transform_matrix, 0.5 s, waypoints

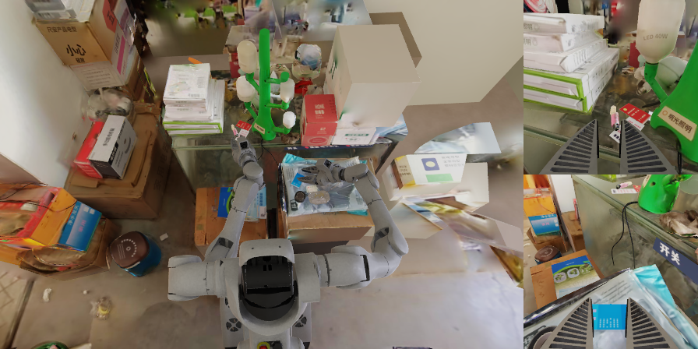R 558 -224 -36, 39 64 -66, 85 -52 -1, 48. L 704 92 100, 88 23 -43, 25 -97 0, 32. Camera -139 20 1303, 47 -3 -88, -6 -100 -1
right matrix: 0.350 0.852 0.390 0.558 0.562 -0.524 0.640 -0.224 0.750 -0.005 -0.662 -0.036; gripper: 0.048
left matrix: 0.412 0.253 0.875 0.704 0.112 -0.968 0.227 0.092 0.904 0.004 -0.427 0.100; gripper: 0.032

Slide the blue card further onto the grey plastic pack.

right matrix: 0.354 0.854 0.382 0.523 0.569 -0.521 0.636 -0.277 0.742 -0.008 -0.670 0.015; gripper: 0.085
left gripper: 0.034
